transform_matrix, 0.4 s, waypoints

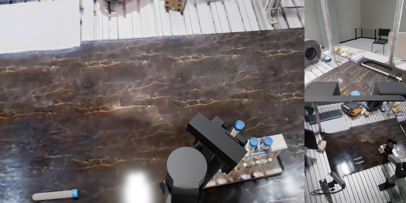R 427 -182 200, 67 -74 -1, -74 -67 -5, 15. Camera 149 6 805, 50 -5 -86, -9 -100 0
matrix: -0.034 -0.744 0.667 0.427 -0.043 -0.666 -0.745 -0.182 0.999 -0.054 -0.009 0.200; gripper: 0.015

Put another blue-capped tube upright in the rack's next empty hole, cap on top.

matrix: 0.043 -0.758 0.651 0.425 -0.052 -0.653 -0.756 -0.182 0.998 -0.001 -0.068 0.161; gripper: 0.000
